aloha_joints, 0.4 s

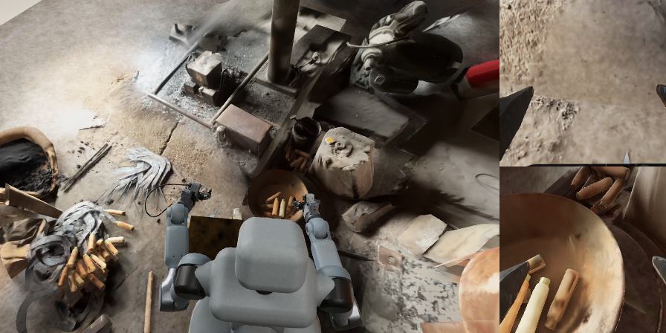R joints -70 70 19 100 20 -33 6, 534 -218 218, 80 10 -60, 14 -99 2, 101. L joints 70 -70 -44 -92 -2 30 32, 540 341 231, 79 -20 -59, -26 -97 -2, 101. Camera -121 39 1639, 50 3 -87, 8 -100 1
[1.223, -1.222, -0.772, -1.611, -0.035, 0.519, 0.556, 1.00, -1.221, 1.215, 0.326, 1.743, 0.355, -0.582, 0.108, 1.00]

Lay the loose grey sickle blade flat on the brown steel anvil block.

[1.207, -1.283, -0.814, -1.571, -0.040, 0.554, 0.465, 0.50, -1.221, 1.215, 0.326, 1.743, 0.355, -0.582, 0.108, 1.00]
